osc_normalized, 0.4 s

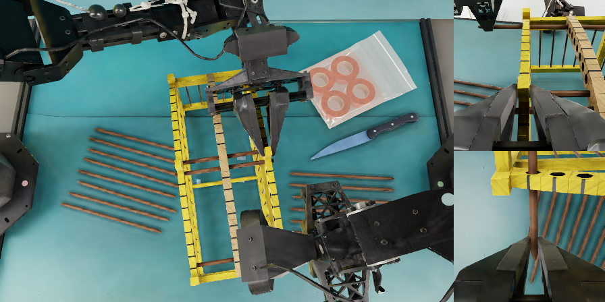R -114 -122 154, -1 1 -100, 99 14 -1, 4. L 24 -50 191, -94 -15 -30, -15 99 -1, 9. Camera -135 6 694, 29 1 -96, 0 -100 -1

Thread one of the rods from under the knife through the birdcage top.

[-0.005, 0.031, 0.004, 0.000, 0.000, 0.000, 1.00, 0.000, -0.001, -0.001, 0.000, 0.000, 0.000, 1.00]
